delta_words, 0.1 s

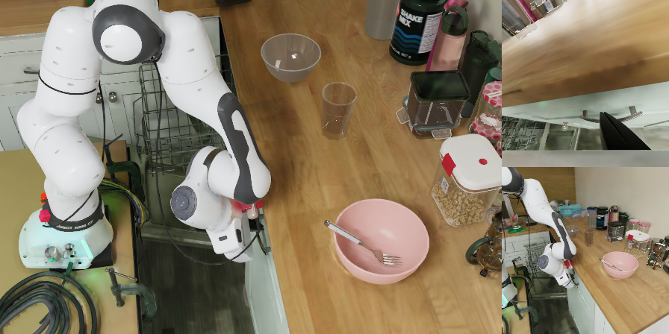R 24 1291 931, 47 79 40, 15 37 -91, 0. Camera 1436, 0 75 66, 100 0 0

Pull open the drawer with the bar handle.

R left 1 down 1 near 2 tipaway 0
